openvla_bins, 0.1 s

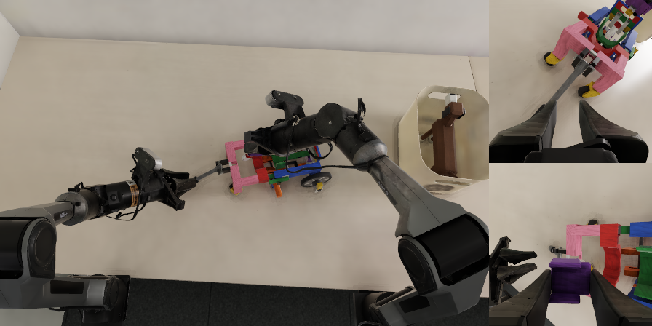R 27 -34 772, -60 16 78, 80 7 60, 37. L -134 41 827, 73 -16 67, 65 46 -60, 22. Camera 878, 0 -37 -93

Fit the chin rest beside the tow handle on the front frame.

128 129 129 128 128 128 0 128 128 128 128 128 128 61
